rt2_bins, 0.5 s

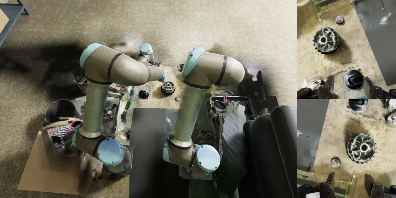R 642 -182 296, 4 15 -99, 97 24 8, 52. L 621 56 334, 6 -15 -99, -93 34 -11, 52. Camera -141 38 1413, 46 3 -89, 6 -100 0

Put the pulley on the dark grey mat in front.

0 160 142 34 143 145 88 102 170 89 36 110 151 178 102
